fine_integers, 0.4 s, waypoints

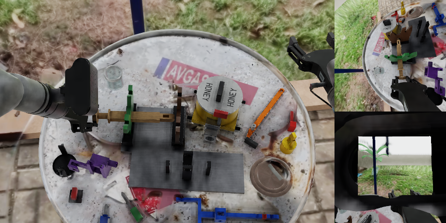R 525 -222 254, 96 16 -25, 17 -99 2, 66. L 460 216 61, 37 -27 -89, -92 -1 -38, 36. Camera 12 29 846, 51 2 -86, 4 -100 0
52484,-22219,25385,-24065,-2227,-18678,6560,46014,21579,6148,-20529,21524,-7138,3616

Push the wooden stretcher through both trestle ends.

52484,-22219,25385,-24065,-2227,-18678,6560,46032,22089,6038,-20527,21459,-6961,0
